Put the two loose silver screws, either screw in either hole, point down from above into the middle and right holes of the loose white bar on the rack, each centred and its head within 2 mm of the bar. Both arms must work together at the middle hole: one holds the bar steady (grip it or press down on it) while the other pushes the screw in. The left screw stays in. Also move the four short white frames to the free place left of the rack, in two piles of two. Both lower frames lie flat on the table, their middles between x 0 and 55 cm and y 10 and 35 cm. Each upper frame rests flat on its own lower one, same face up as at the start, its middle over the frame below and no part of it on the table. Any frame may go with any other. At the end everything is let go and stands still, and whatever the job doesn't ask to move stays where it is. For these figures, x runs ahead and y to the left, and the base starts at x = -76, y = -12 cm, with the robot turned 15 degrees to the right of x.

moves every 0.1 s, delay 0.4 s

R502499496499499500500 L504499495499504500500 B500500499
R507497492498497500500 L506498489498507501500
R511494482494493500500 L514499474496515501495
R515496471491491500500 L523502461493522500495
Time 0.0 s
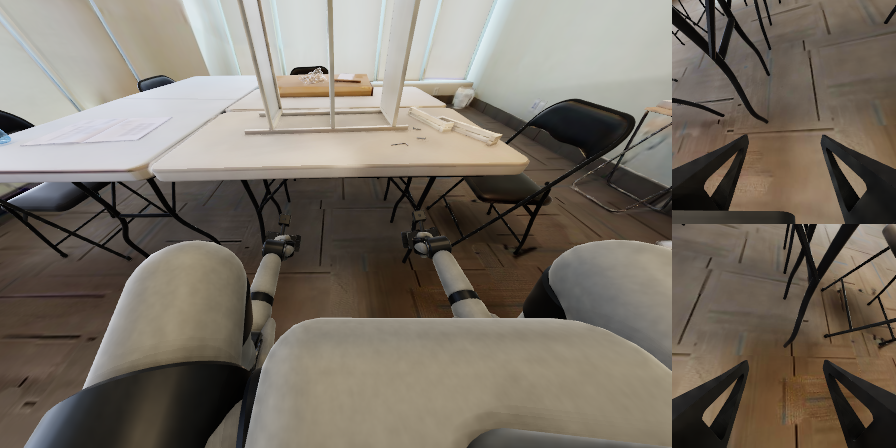C545 R586654386513564575598478502089e577603268 L445658384488567573598519499089e457603267

R520494466490490499500 L526502452492526501492
R522494464489489499500 L526500451492528502495
R521492464488489499500 L528499450492529501492
R521492464488489499500 L527499450492528501494
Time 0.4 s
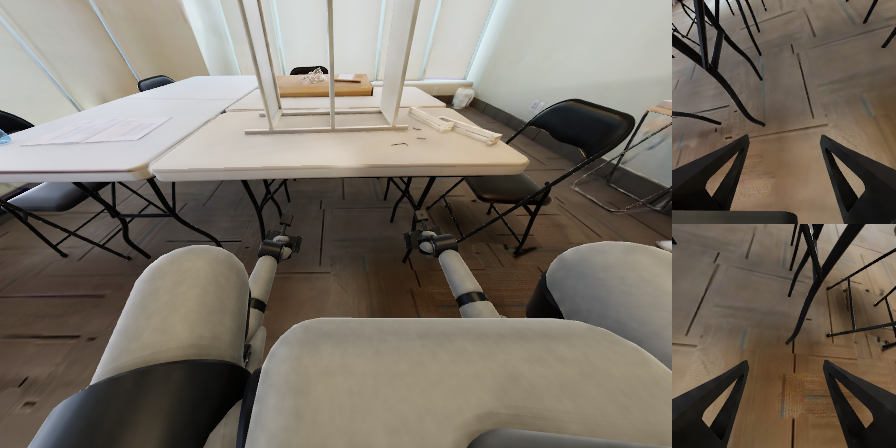C545 R587652383507568573597479510089e582602265 L450655379499568574597519484086e451602261

R519492464489488500500 L528498450492528502491
R520492463489488500500 L529498450492529501495
R519493462488488499500 L529497451493529501492
R517493463488488499500 L527497451493529501494
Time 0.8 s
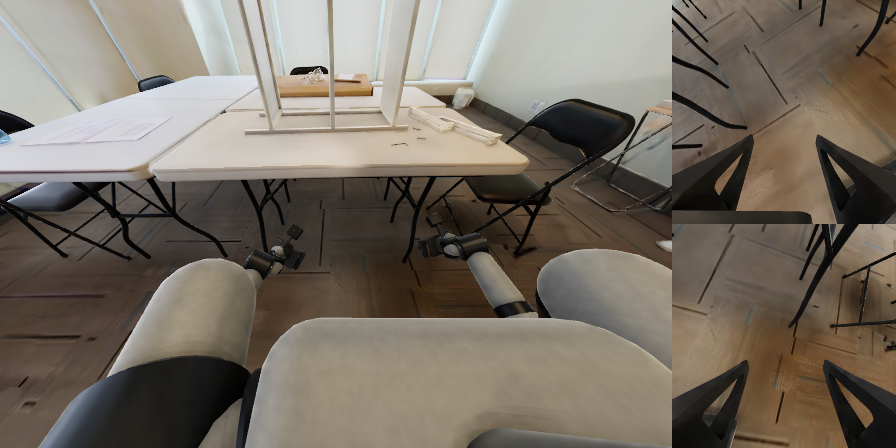C545 R594648369497579562595482527089e596597257 L462652361526574562582517446075e435596249

R517492463488488500500 L528497451493529501491
R517493462488488500500 L526497451493529502495
R515494465489488500500 L524496455494527502493e484470513
R511496467489488500500 L521495461494524502500e488475514
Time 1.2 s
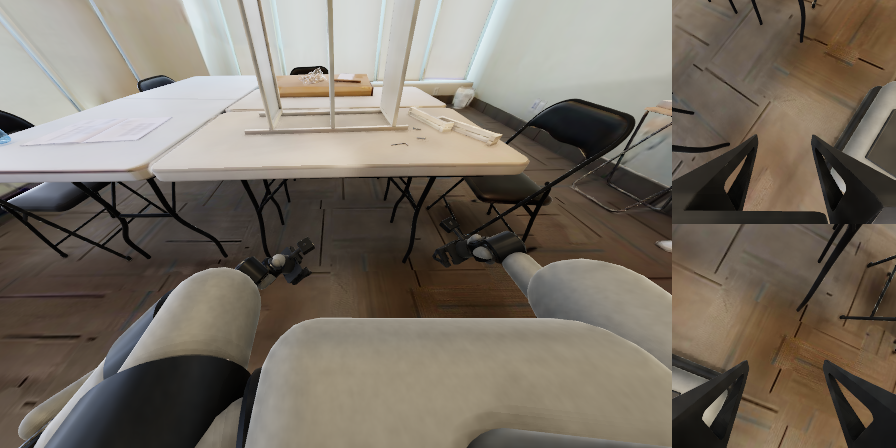C545 R602644355487587548589488545089e609587249 L475649342546579540553511416063e422584245

R506498475492491500500 L511494478497517502500
R502500484495494500500 L506495489500511501500
R498502491497497501500 L502499494500505501500
R496502496 L500500497
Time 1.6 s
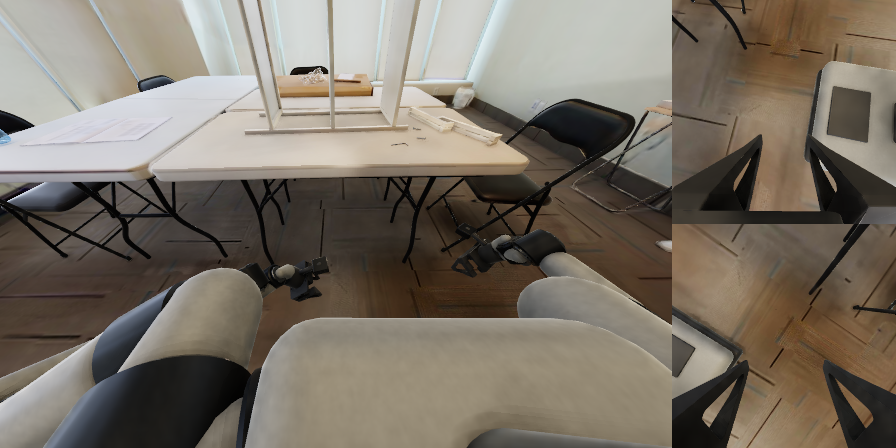C545 R610640342481593532581496559089e617576243 L488648321557582510516501401053e416574247

R497499499 L498501500e498495504
R498499500 L498501501
R498499500 L496500502
R498500499 L496501503
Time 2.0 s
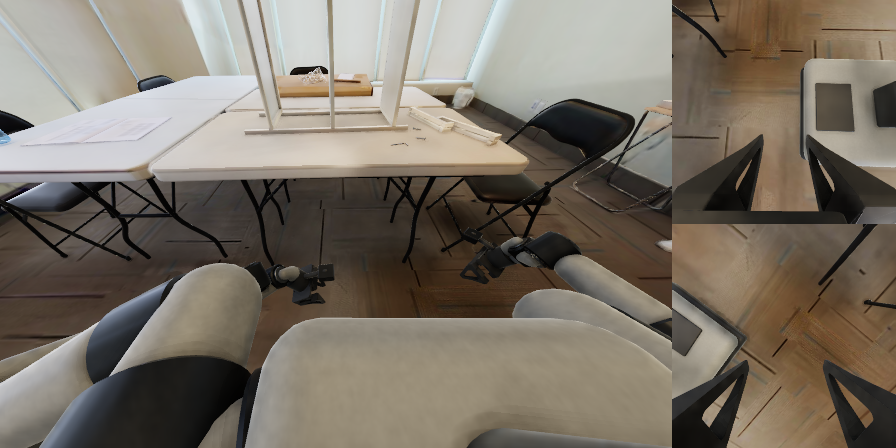C545 R612640336479595525577500563089e619572241 L491646317558582502503500400052e414570249

L498501502
L499501502
L499500502
hold
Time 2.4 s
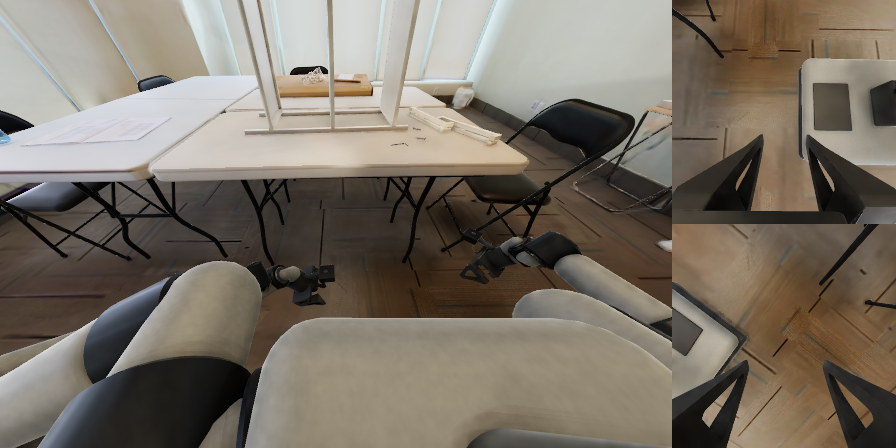C545 R612640336479595525577500563089e620572241 L492646315557582500502499400052e414569250

R499493500e500493500 L500493501e500493500
R499486500e500486500 L500486500e500486500
R502483501e499482501 L500482500e501481500
R504485500e496481500 L499483501e503480499
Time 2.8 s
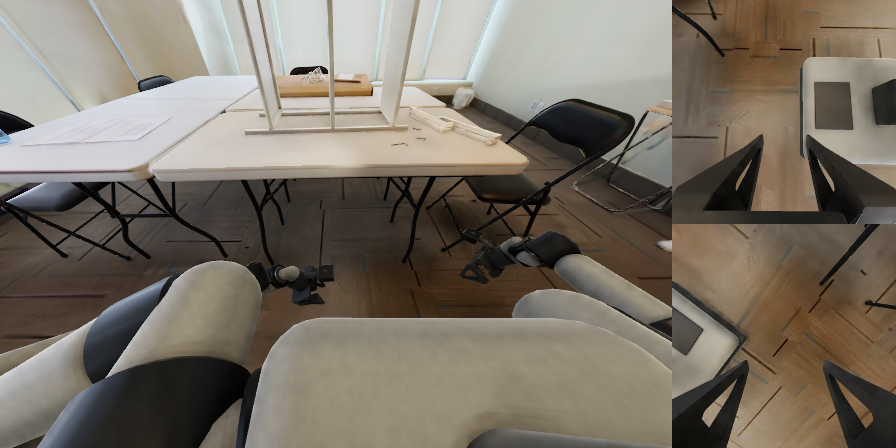C545 R612640336479595525577500564089e620572241 L491646316557582501502500400052e414569250

R503483498e495478499 L498480500e504477498
R504480500e495477500 L500479499e505476497
R503485501e494482500 L499485499e505481497
R503484502e495482500 L499486498e505481497
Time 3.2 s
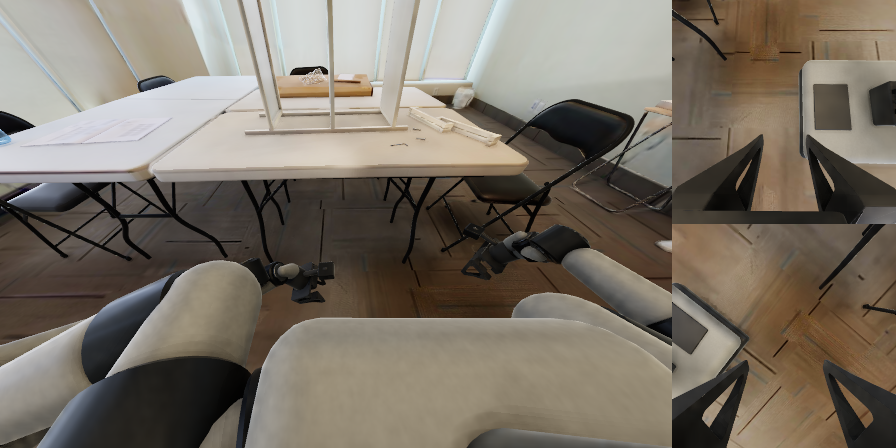C545 R611635337477594525576501565089e621568241 L491642316557582501501500400052e413566251

R504483502e495482500 L500484498e505481497
R503479501e495479499 L501480498e504478498
R504479502e495478500 L502480497e505477497
R503480500e495476500 L499480498e505475497
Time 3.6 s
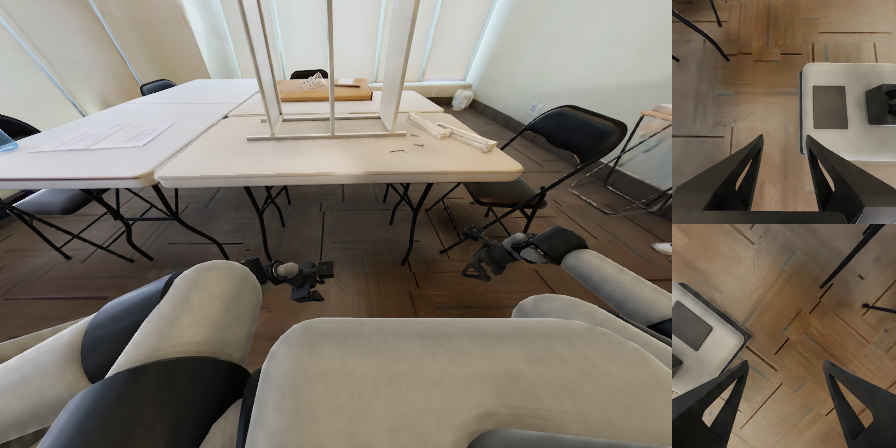C545 R611639332478595524576501565089e621572237 L491646314557582501501501400052e412569248

R503477501e495476499 L501479497e504475497
R504478502e495477500 L502480496e505476497
R502480500e494476499 L499479498e505475497
R503477501e495476499 L500479498e505475497
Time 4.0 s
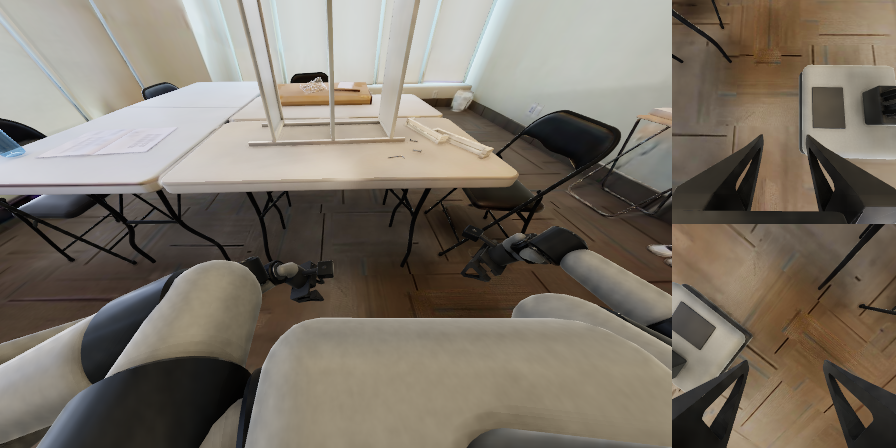C546 R606638335477594524576502565089e616571240 L486645316557582502502501400052e408568250

R504478502e495477499 L501480498e505476497
R503487500e494483499 L499487499e506482497
R503484501e495482499 L501485498e505482497
R504482502e495481499 L501484498e505481497
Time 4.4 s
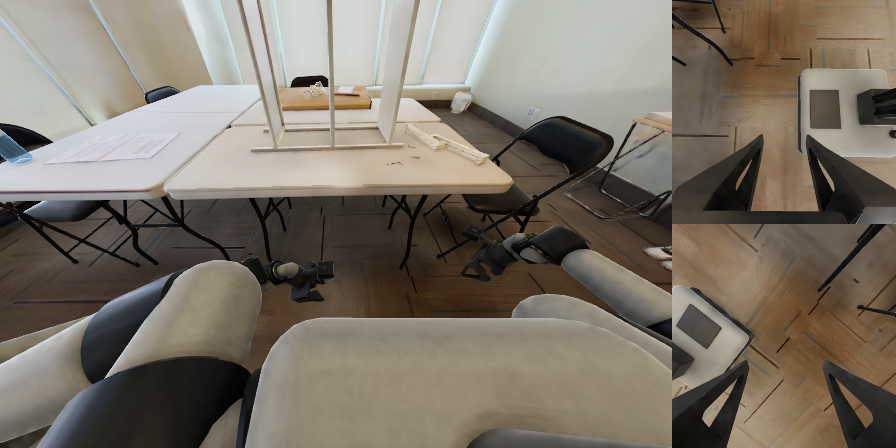C545 R610635335477594524577502564089e620568240 L491642316557582501501500400052e412566251

R502479501e496478499 L501480497e504477497
R504480501e495478499 L501480497e504477497
R503480500e495476499 L500479498e505475497
R503476502e495476499 L500478499e504475498
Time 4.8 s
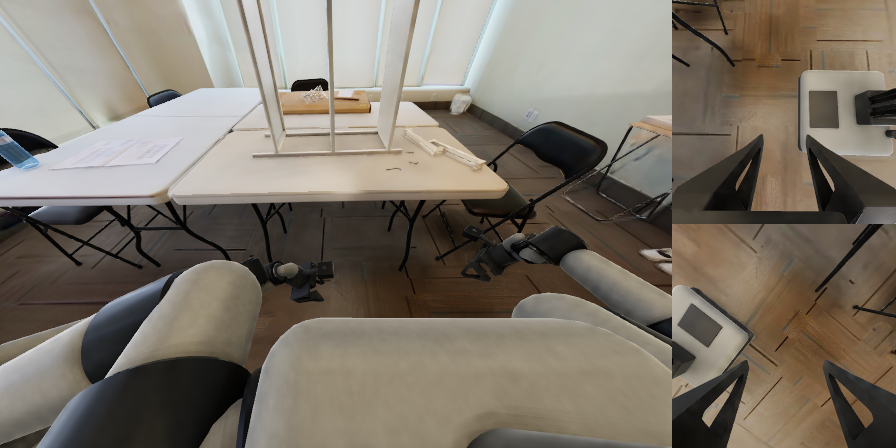C546 R612635331478594524576501565089e622568236 L492643312556583502502501400052e414566246

R504478502e495477500 L501479498e505476497
R502480499e494476499 L499479499e505475497
R503477501e495476499 L500478499e504475497
R504480501e494477500 L501479498e505476497
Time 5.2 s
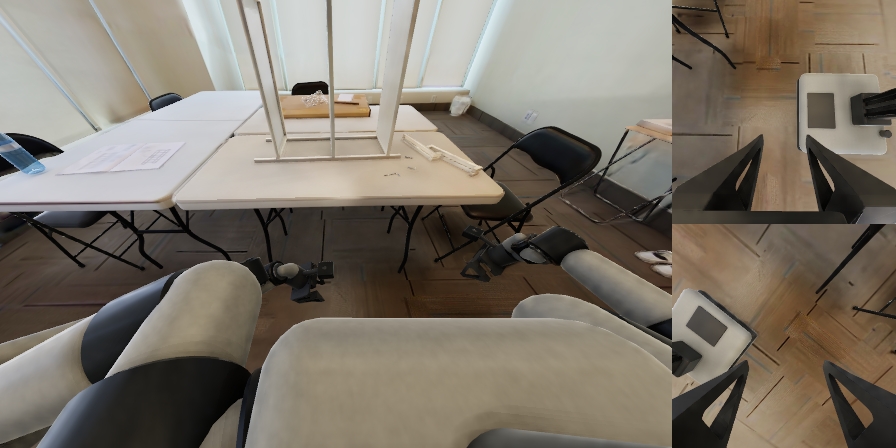C546 R610637335477594525577502564089e620570239 L490644315557582501501500400052e412567250

R502488499e494483499 L500486498e505482497
R503484501e495483499 L500486498e505482497
R504482502e495481500 L500485498e505481497
R503479501e496478500 L500480498e504477498
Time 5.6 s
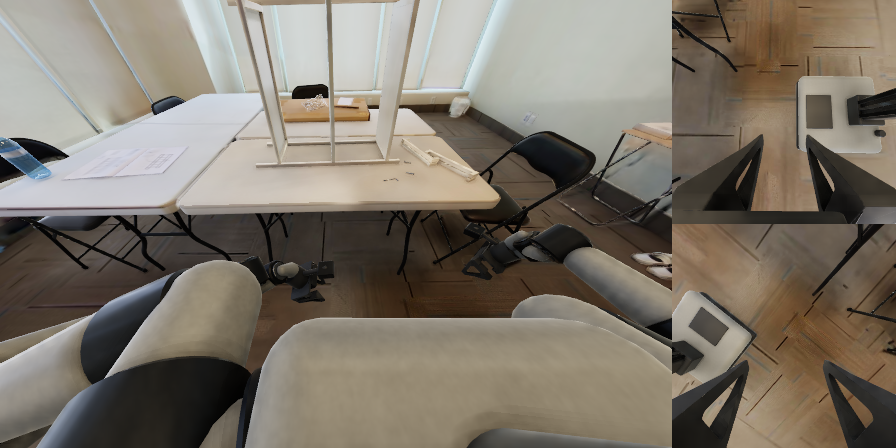C545 R611635333478594525577501564089e620568238 L491642315557582500500500400052e411566250

R504480501e495477500 L501480497e504477497
R503480500e495476500 L500479498e505475497
R503476502e495476499 L500478498e504475498
R504478502e495477500 L501479498e505476497
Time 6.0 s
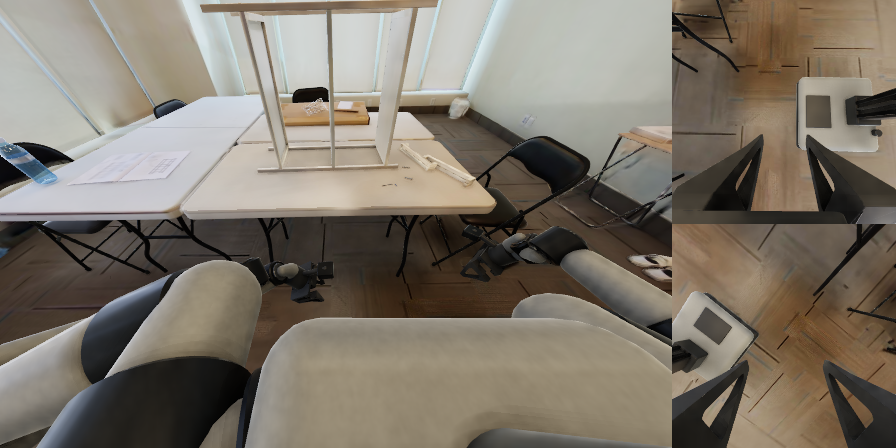C546 R609637335477594525576501565089e620570240 L490645316557582501502500400052e411568250

R503480500e494476499 L500479499e505475497
R503478501e495476499 L499478499e505475497
R504479502e494477499 L501479498e505477497
R504487499e494483499 L500485500e505482497
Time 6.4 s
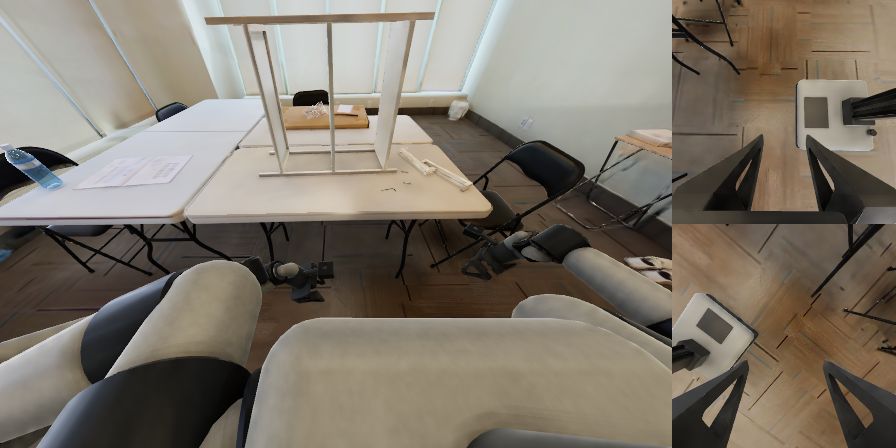C546 R608634338478594525576501565089e618568243 L488642318557582501501500400052e409565253

R504484501e495483499 L500486498e505482497
R504482501e495481499 L500485497e505481497
R502478501e496478500 L501480497e504477498
R503480501e495478500 L501480497e504477497
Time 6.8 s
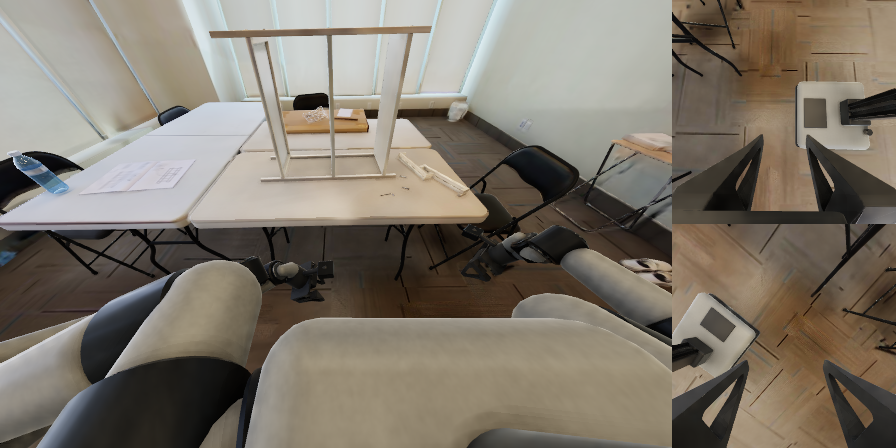C546 R606635331478595524577501564089e616568237 L486641314557582501501501400052e407565249

R502481500e495477500 L499480498e505475497
R503477501e495476499 L500479498e504475498
R504478502e495477500 L501479497e505476497
R503479500e494476500 L500478499e505475497
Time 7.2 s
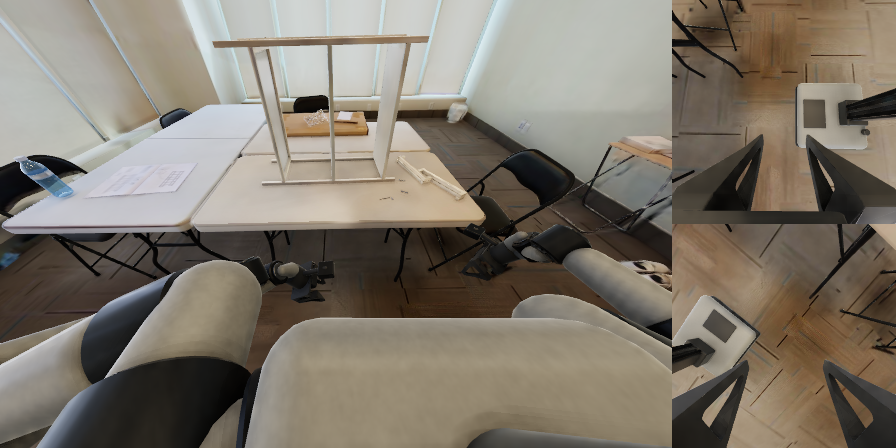C546 R607635334478594525576501565089e617568238 L487642314557582501502501400052e409566249

R503477501e495475499 L500478499e505475497
R504479502e495476500 L501480498e505477497
R503488499e494483499 L500486498e505482497
R504484501e494483499 L500486498e505482497
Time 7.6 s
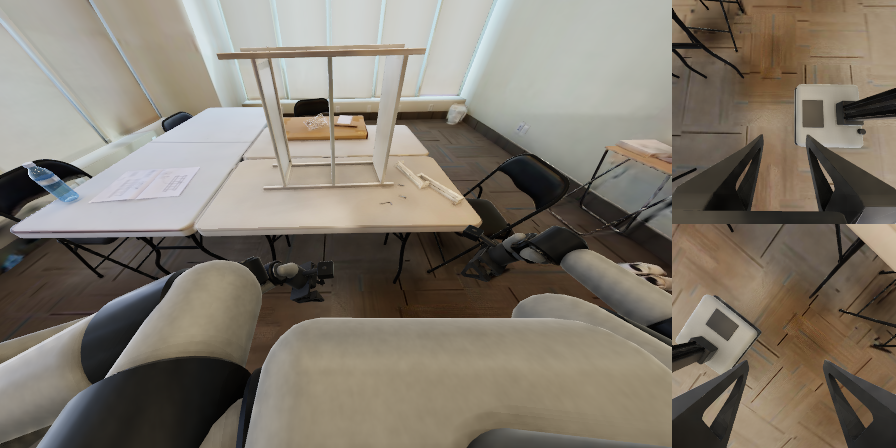C545 R610636332478594524577501564089e620569237 L490643314557582501501500400052e411566248

R504482502e495482499 L501484497e505481497
R502478502e496478500 L501480497e504477498
R503479501e495477500 L501480497e504477497
R503480500e495476499 L499480498e505475497
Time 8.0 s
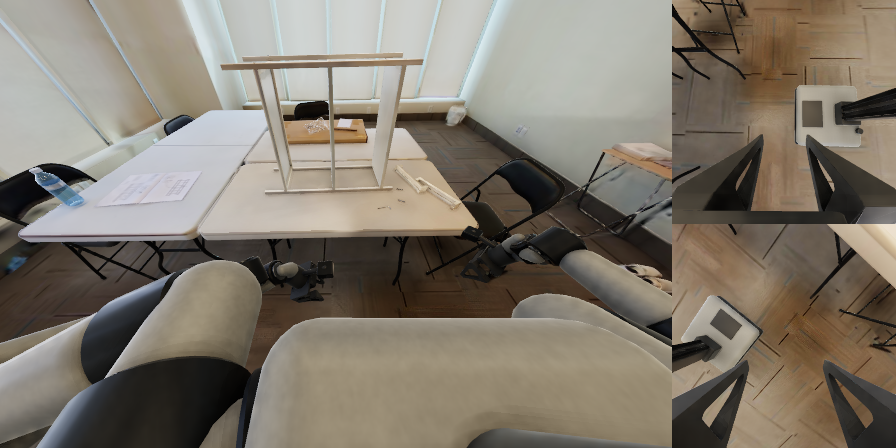C545 R607635335478595524576501565089e617567240 L487642316556583502502501400052e409565250

R503477501e495476499 L500478498e504475498
R504479501e495477499 L502479497e505476497
R503480499e494476499 L500479498e505475497
R503477501e495476499 L500479499e505475497
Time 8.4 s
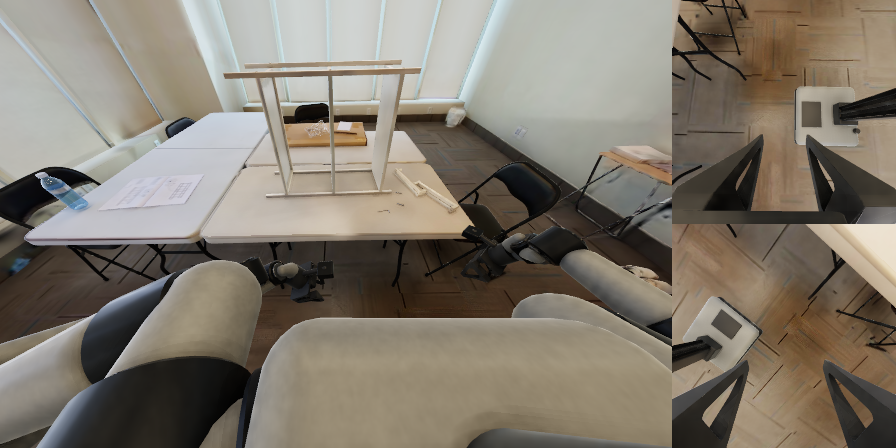C545 R612636331478594524576501565089e622569236 L492643312557582502502500400052e414566246

R504482502e495480500 L501483498e505480497
R502491499e494486500 L500488499e505485497
R503497500e494492499 L500495499e506491496
R503500500e493496499 Le506494496
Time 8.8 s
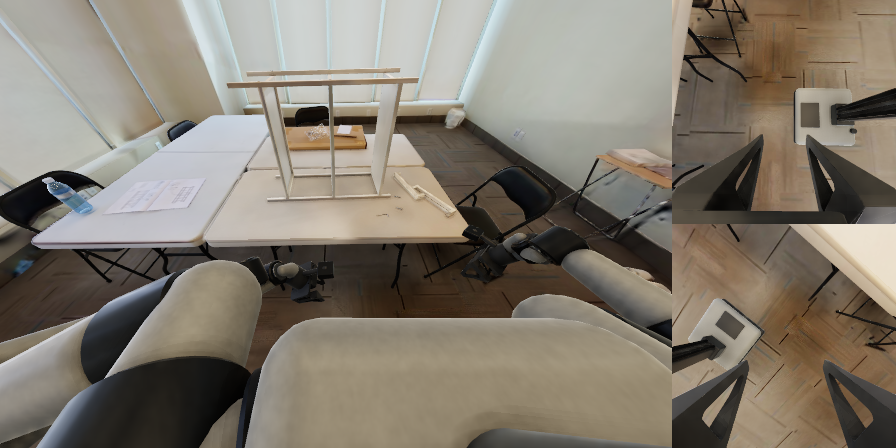C544 R611631339477594525576501565089e621565244 L491639319557582501502500400052e413562253

R501496501e494495499 L500498498e505494497
R504494503e496496499 L503497496e504496498
R504497502 L503499496
L501500498
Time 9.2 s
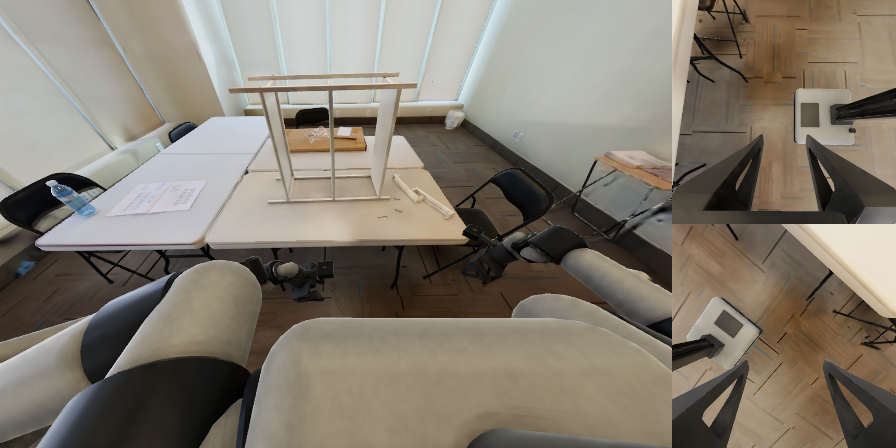C546 R610635335478595524576501565089e620567240 L490642317556583502502501400052e412565251

hold
hold
hold
hold
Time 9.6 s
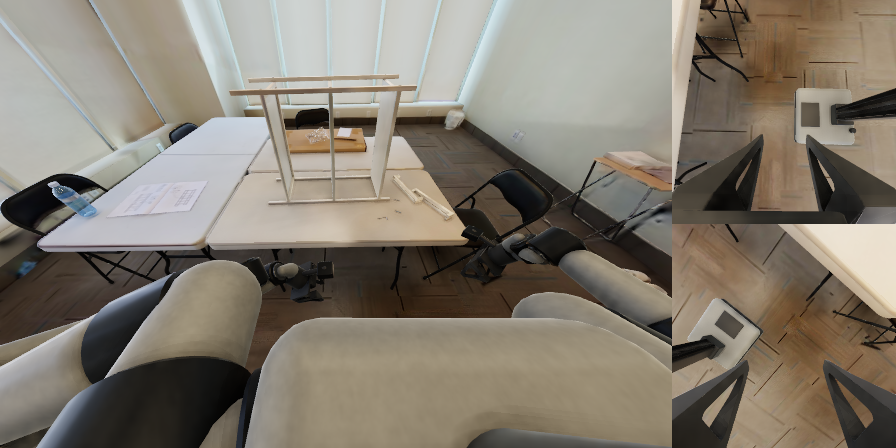C546 R608636338479595525577500564089e618569242 L488643319556583502502501400052e410567253

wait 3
B505499500
B510498500
B514497500
B517495501
B518495501
B518494501
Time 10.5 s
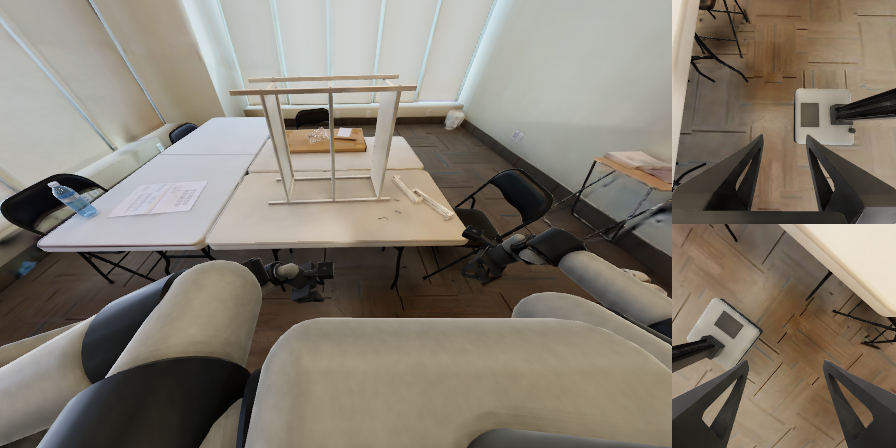C546 R609637338479595525577500564089e618570243 L488644319556583501502500400052e410567253

B518494500
B518494500
B518494500
B518494500
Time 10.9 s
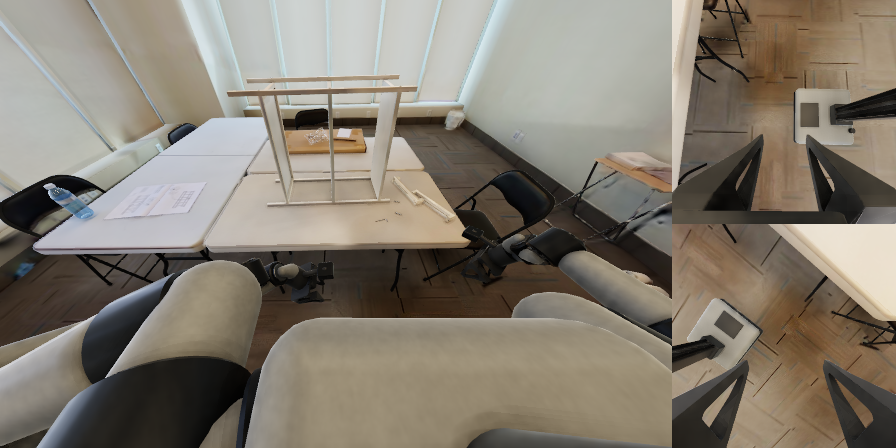C545 R611637335479595525577500564089e620570239 L491644316556583501501500400052e412567251

B518494501
B518494501
B518494501
B518494501
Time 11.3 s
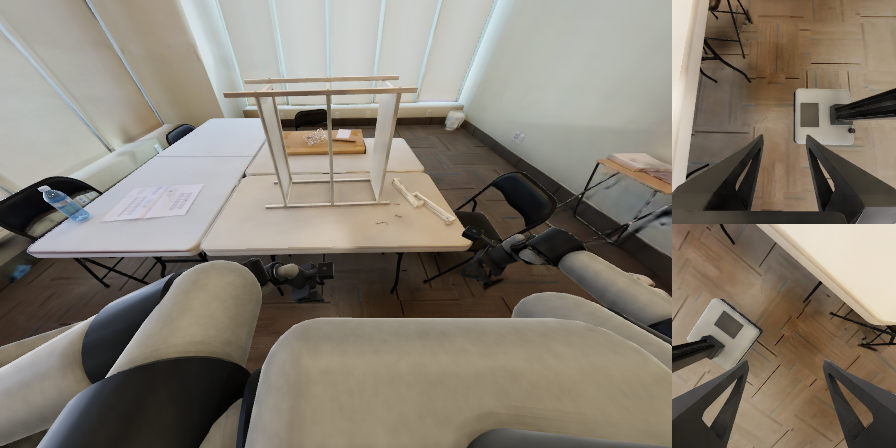C546 R609639332479595525578500563089e617572237 L488646315556583501501500400052e410569250

B518494500
B518494500
B518494501
B518494501
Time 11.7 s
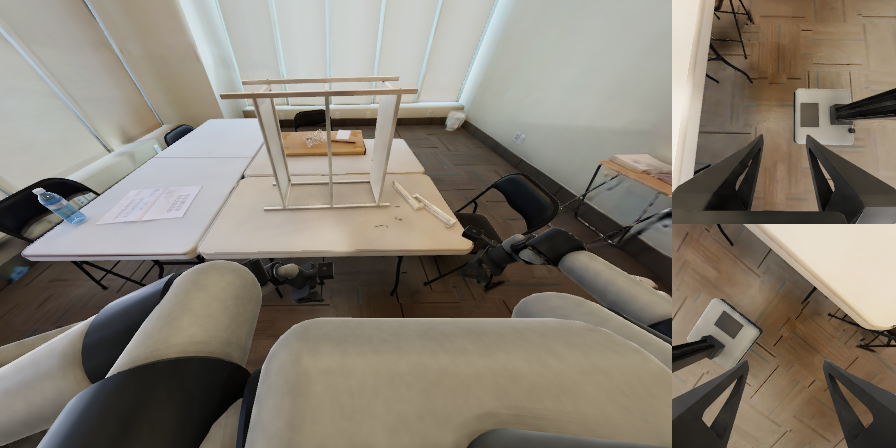C545 R609635336479595525577500564089e618568241 L489642317556583501502500400052e411565251

B518495501
B518495501
B518495501
B518494500
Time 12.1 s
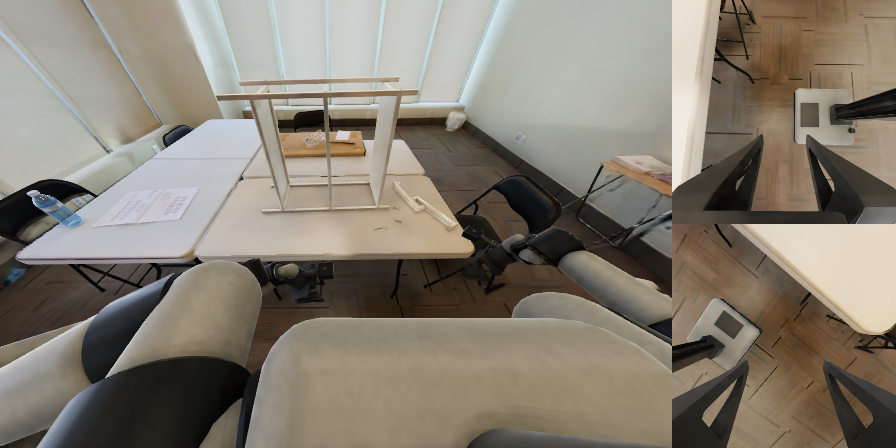C544 R613633339479595525577500564089e622566244 L492640319556583502503500400052e415563253

B518494501
B518494501
B518494501
B518494501
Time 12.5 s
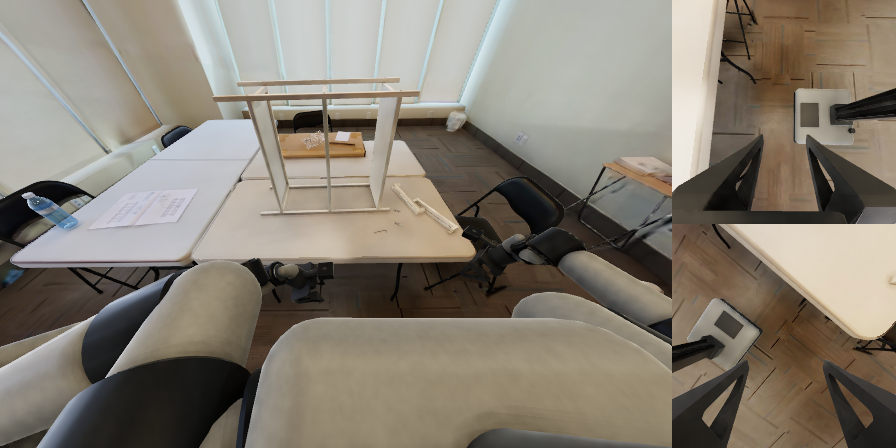C545 R608638334479595525576500564089e618571239 L488645314556583502503500400052e410568248

B518494500
B518494500
B518494501
B518494501
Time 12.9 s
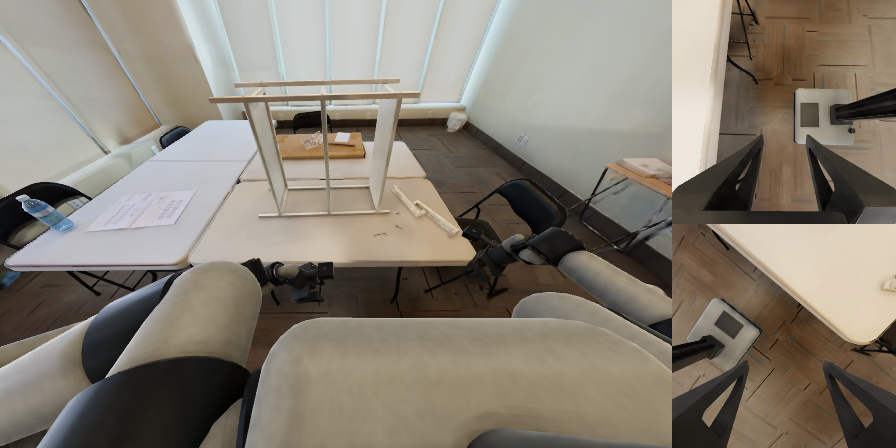C545 R608634339479595525577500564089e617567244 L487641319556583502502500400052e410564253

B518494501
B518494501
B518494501
B518494500
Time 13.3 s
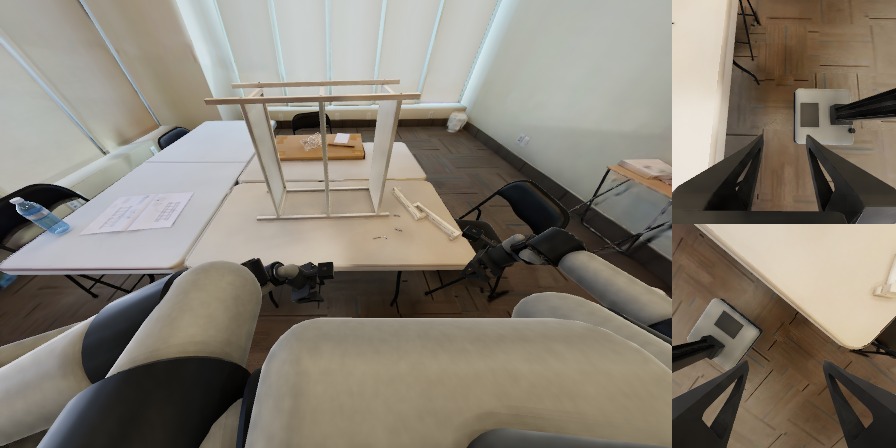C546 R611639334479595525577500564089e620571239 L491646315556583501502500400052e412569249

B518494500
B518494501
B518494501
B518494501
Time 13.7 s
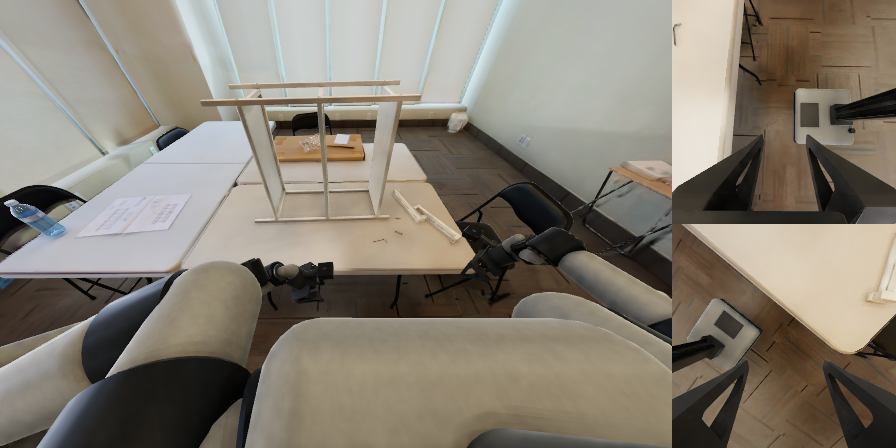C545 R612641333479595525577500564089e621574238 L491648313556583502502500400052e413571247

B518494501
B518495501
B518495500
B518495500
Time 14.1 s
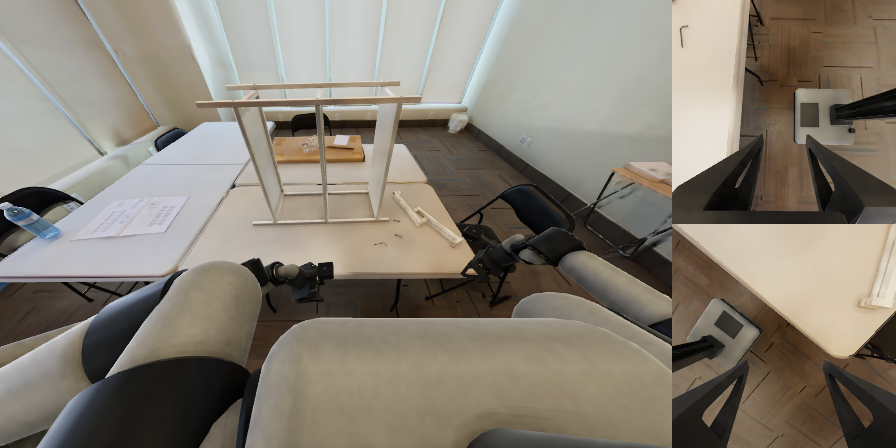C546 R609637336479595525577500564089e617570241 L488644318556583501502500400052e410568252

B517494501
B517494501
B518494501
B518494501
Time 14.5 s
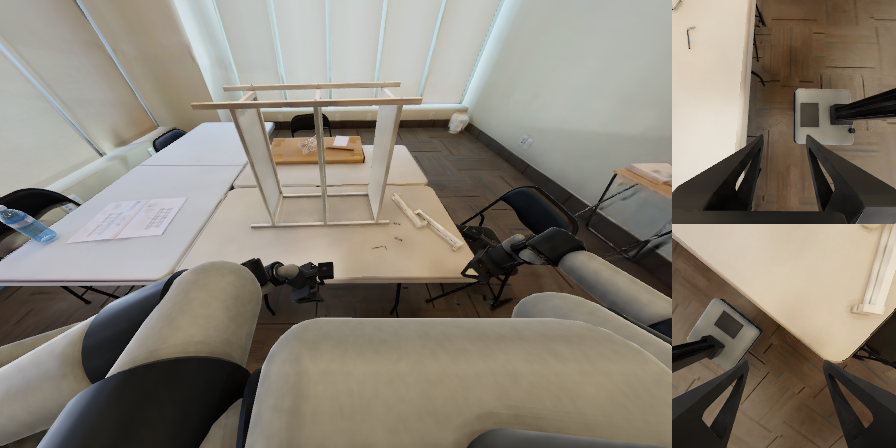C546 R613636334479595525577500564089e622569239 L492643314556583502502500400052e414566248

B518494501
B518494501
B518494500
B518494500
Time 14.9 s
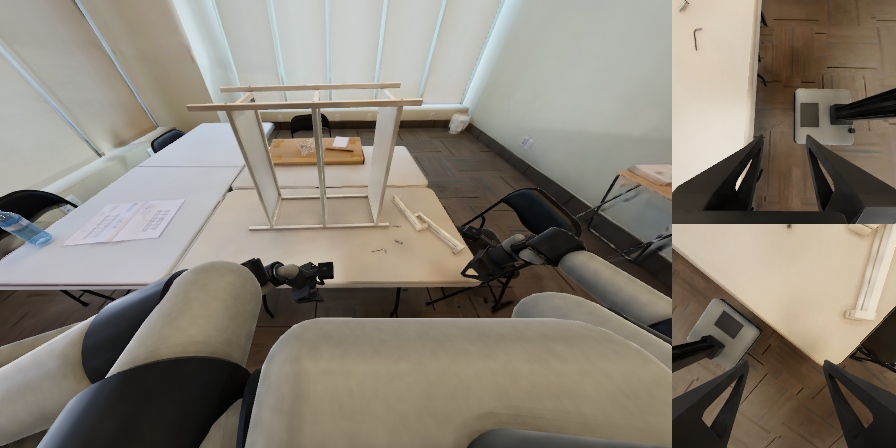C545 R609637335479595525577500564089e618570239 L489644316556583501502500400052e411567250

B518494501
B518494501
B518494501
B518494501
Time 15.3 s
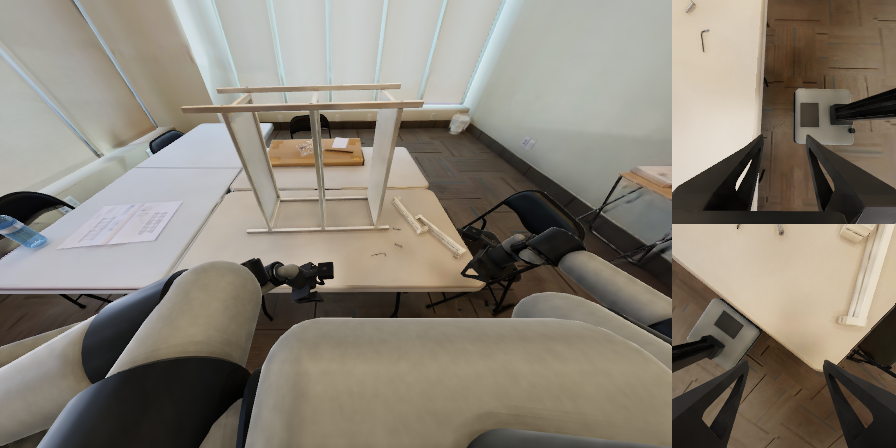C545 R610636336479595525577500563089e618569240 L489643318556583501501500400052e411567252

B518494500
B518494500
B518494501
B518494501
